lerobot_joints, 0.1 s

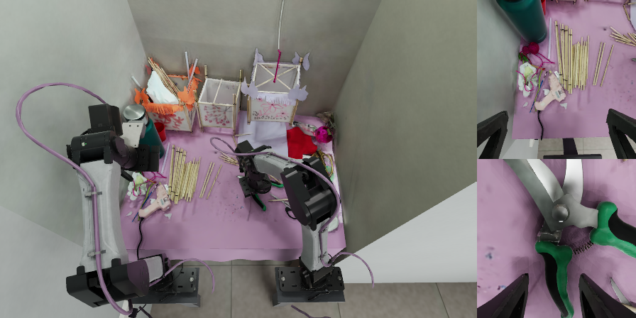R joints 29 113 72 -49 0 10, 302 -65 27, -1 -1 -100, 33 -94 1, 45. L joints 12 74 90 -79 5 12, 272 274 307, 45 0 -89, -2 -100 -1, 90. Camera -117 10 932, 53 -2 -85, -1 -100 1
{"right_j1.pos": 28.8, "right_j2.pos": 113.2, "right_j3.pos": 71.6, "right_j4.pos": -49.0, "right_j5.pos": 0.4, "right_j6.pos": 9.7, "right_grip.pos": 51, "left_j1.pos": 12.0, "left_j2.pos": 74.2, "left_j3.pos": 89.7, "left_j4.pos": -79.1, "left_j5.pos": 5.2, "left_j6.pos": 11.9, "left_grip.pos": 100}

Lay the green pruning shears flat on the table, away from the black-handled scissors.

{"right_j1.pos": 28.4, "right_j2.pos": 114.1, "right_j3.pos": 70.2, "right_j4.pos": -46.7, "right_j5.pos": 0.1, "right_j6.pos": 9.3, "right_grip.pos": 51, "left_j1.pos": 12.0, "left_j2.pos": 74.2, "left_j3.pos": 89.7, "left_j4.pos": -79.1, "left_j5.pos": 5.2, "left_j6.pos": 11.9, "left_grip.pos": 100}
